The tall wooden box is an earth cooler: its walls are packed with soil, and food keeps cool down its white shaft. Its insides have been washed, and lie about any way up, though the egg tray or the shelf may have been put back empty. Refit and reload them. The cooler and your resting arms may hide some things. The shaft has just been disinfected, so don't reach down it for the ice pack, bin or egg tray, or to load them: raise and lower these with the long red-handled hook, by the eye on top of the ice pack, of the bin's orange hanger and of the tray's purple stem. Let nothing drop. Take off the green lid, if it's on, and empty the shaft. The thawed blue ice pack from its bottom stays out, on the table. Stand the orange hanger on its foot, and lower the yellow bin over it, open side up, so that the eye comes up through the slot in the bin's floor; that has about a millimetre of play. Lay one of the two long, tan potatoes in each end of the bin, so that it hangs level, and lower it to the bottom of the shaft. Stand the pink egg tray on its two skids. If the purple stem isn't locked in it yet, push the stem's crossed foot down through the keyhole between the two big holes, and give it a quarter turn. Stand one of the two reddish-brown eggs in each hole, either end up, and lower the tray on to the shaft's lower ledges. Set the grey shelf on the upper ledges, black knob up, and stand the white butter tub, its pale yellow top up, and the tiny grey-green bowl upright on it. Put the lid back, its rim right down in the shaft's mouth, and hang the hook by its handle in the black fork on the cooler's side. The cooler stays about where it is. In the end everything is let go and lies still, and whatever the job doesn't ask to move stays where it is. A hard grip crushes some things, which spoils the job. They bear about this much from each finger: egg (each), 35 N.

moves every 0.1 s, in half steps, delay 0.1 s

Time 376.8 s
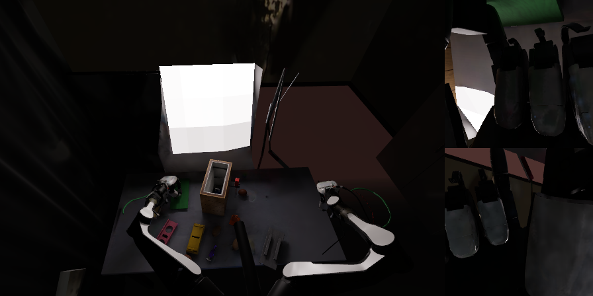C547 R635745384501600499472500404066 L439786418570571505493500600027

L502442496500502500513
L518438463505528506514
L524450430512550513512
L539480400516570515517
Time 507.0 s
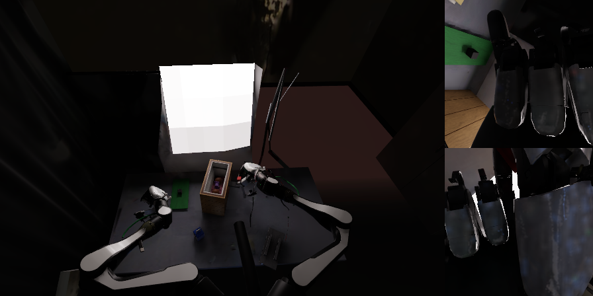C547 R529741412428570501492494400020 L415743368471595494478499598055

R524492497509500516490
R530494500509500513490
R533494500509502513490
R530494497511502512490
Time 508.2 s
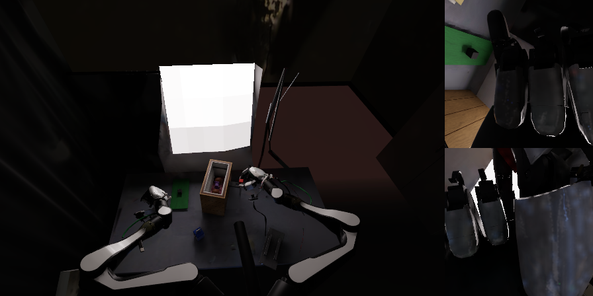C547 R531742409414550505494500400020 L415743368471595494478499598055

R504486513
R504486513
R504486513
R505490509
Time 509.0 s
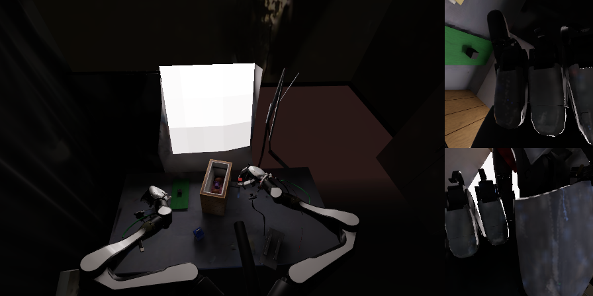C547 R529740410413549506494501400020 L415743368471595494478499598055

R504500502
hold
R493500504
R484500503
R477500504
R474502504
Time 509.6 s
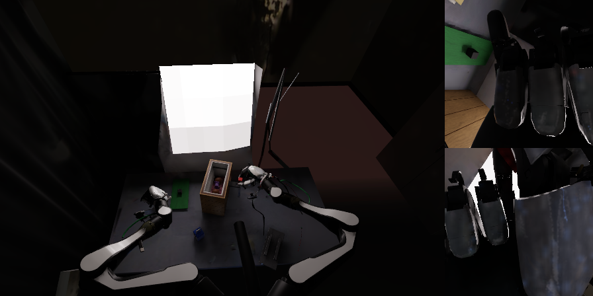C547 R529740411414550507494502400019 L415743368471595494478499598055

R480510502
R492516500
R499514501
R501508501
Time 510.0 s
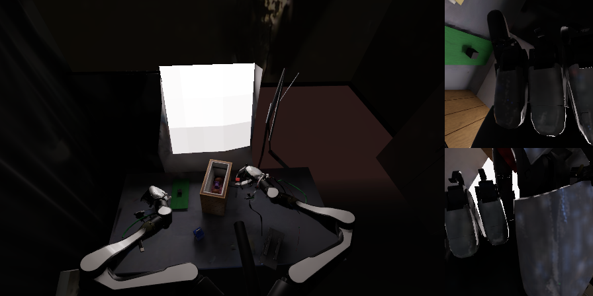C547 R526742411413549506494501400019 L415743368471595494478499598055

hold
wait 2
R499504501
R496506501
R497506500497500500530
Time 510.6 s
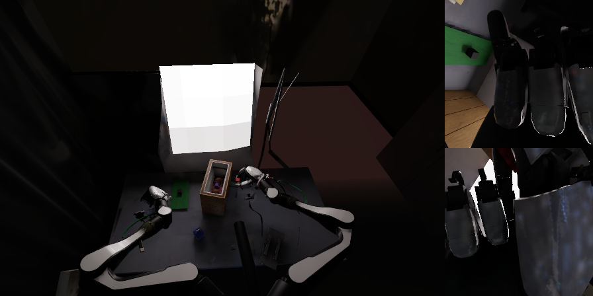C547 R526742411413549506494502400019 L415743368471595494478499598056

R496504498497500500530
R499502499500500500522
R496500498500500500515
R499502499500498500510
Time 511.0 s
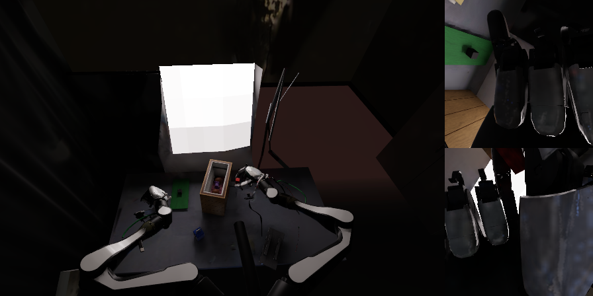C547 R526743411413549507493501400035 L415743368471595494478499598056

R497500497499498501507
R499502499500500500506
R500500500500500500505
R499500499500500500505
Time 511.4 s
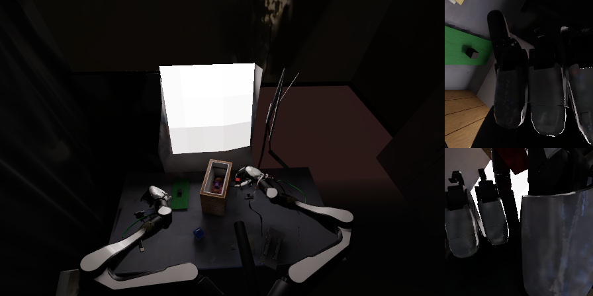C547 R526743411413549506494501400039 L415743368471595494478499598056

R497470497500498500505
R496440496500498500505
R506420476501490504510
R526426460503482500510
R556472434506470489521
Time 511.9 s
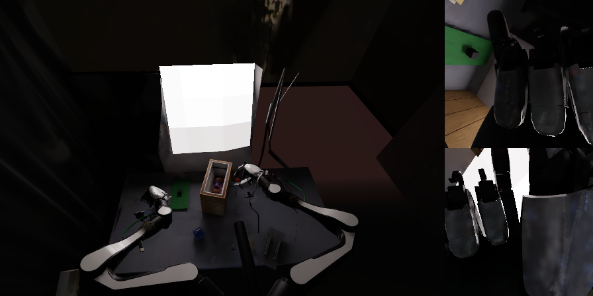C547 R525734408415552501501503400041 L415743368471595494478499598056

R567508413505460488519
R576548396501454477523
R578566395496454471518
R574566391500452476521
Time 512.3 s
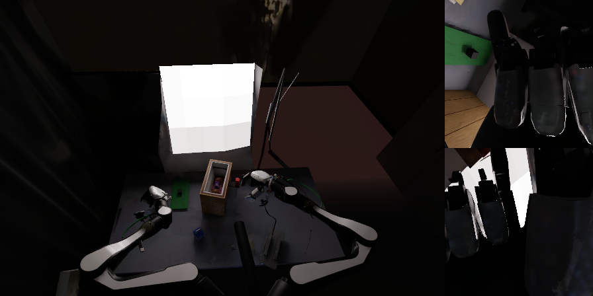C547 R537737391425562479529503404059 L415743368471595494478499598056

R571560385504448480517
R575548389508448490519
R588550394518446490515
R583560401513452491511
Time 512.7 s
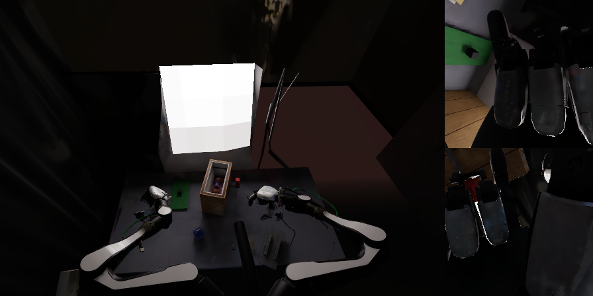C547 R551750370448576461564505423074 L415743368471595494478499598056

R576572402511454488508
R569580403506456486506
R562580401502458485505
R547564420499468487505
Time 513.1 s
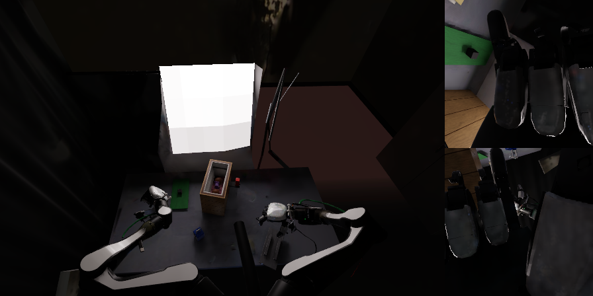C547 R567764353470585458585504448079 L415743368471595494478499598056

R533546441499476490505
R516522470500488494505
R506508489
hold
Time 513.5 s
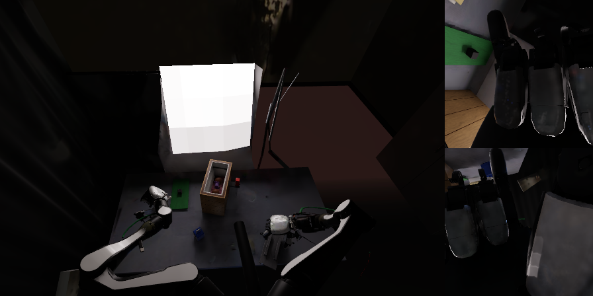C547 R572772343481587454592499461080 L415743368471595494478499598056

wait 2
R497522494
R496546490500504500500
R494554484
R494550481
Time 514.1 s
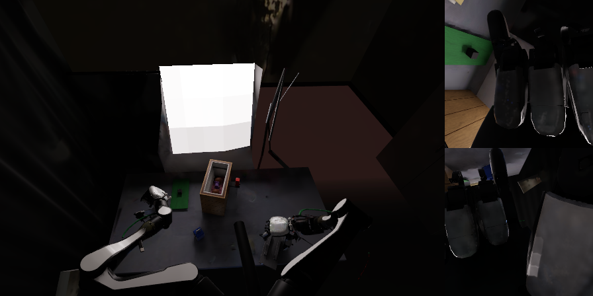C547 R572777343481588456592500460080 L415743368471595494478499598056

R496528490
R499512496
R501502501500500500460
R501500501500500500460
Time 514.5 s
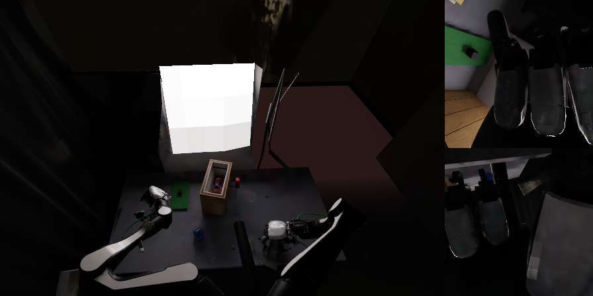C547 R571782340480587454591500459077 L415743368471595494478499598056

R501500501500500500460
R504504502500500497460
R504504502500500497460
R504504502500500497460
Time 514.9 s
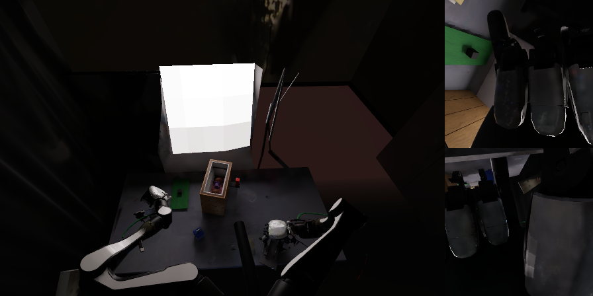C547 R571781341479586454591500459061 L415743368471595494478499598056

R504504502500500497460
R497474500503498500490 L519500497493498490500
R492444500504496502490 L537498493488496481500
R467426500522480504490 L575492497482488459500
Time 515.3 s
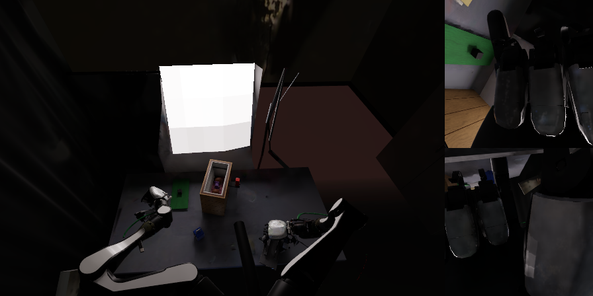C547 R571780340481587454592499460061 L417744367475596489478505597056

R444418507542464508490 L599488494475482445500
R428426503549456510490 L621482497471478435496
R425438500552452510490 L622480498468480435500
R425444500552452510490 L621480497465480437500
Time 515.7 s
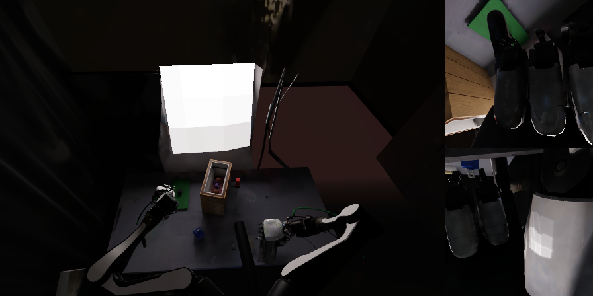C547 R562768343489597478598508485061 L437742363515594469474534590056

R426446499552452510490 L616480495464478439500
R425446500552452510490 L615482493464478439500
R426448499552452510490 L611486492464480439500
R425448497552450510490 L608490492464480439500
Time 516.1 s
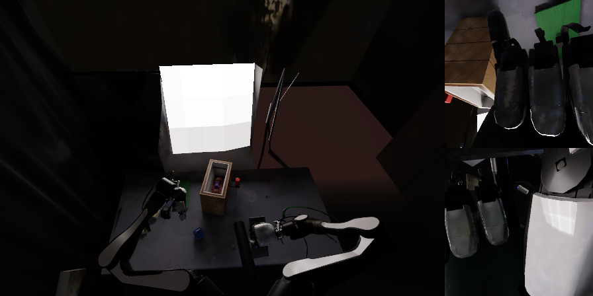C547 R549760344487599511597510521061 L461739360559566453486566574056

R424450493552450510490 L607492490462478440500
R425450495553450509490 L601494493466480444494
R429454496552450507490 L597496491467482446494
R428452495552448507490 L573500494475484460495
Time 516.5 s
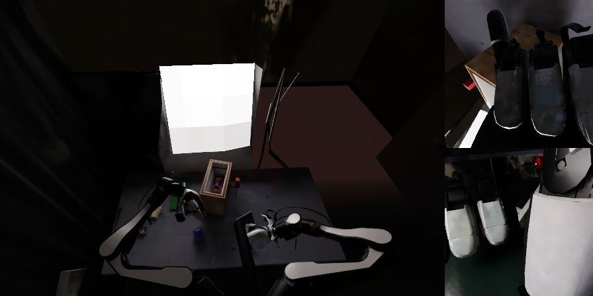C547 R537752346476588541585498553061 L484736356585519451511584553054

R428454492552448507490 L550506496483488475500
R428454492552448507490 L524506500492496488500
R430456493552448507490 L506506500
R432458499554450506490 L500504503
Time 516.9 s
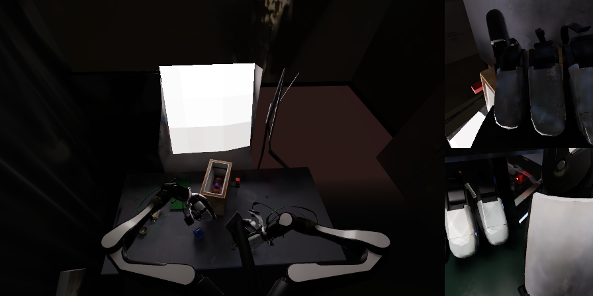C547 R524743347456567560564477574061 L493736355590499455523587544051

R439460504552454504490
R452468503540462502490
R463476501530470500490
R480490496516484499490
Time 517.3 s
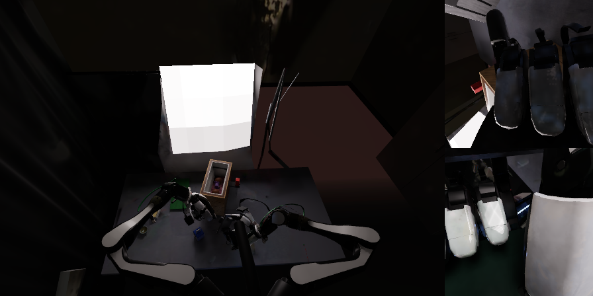C547 R513736348437545563543453577061 L493736355589499455523587544051

R495498494504494499490
R502502493
R503502495
R503502495
R503502495
